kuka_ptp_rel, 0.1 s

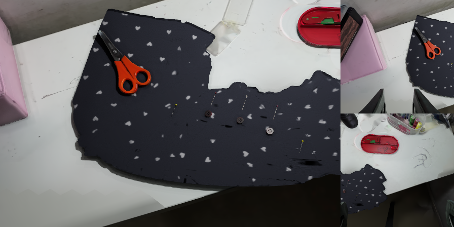R joints -12 77 99 -84 -6 -12, 279 -271 312, 47 1 -88, 3 -100 0, 98. L joints 12 76 97 -84 5 10, 272 270 309, 46 0 -89, 1 -100 0, 29. Camera -1 3 708, 38 10 -92, 3 -100 -9

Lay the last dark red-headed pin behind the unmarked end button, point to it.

R: GRIP(98.2)
L: PTP_REL {A1 -0.04, A2 0.13, A3 0.33, A4 -0.13, A5 -0.13, A6 -0.01}
L: GRIP(30.0)
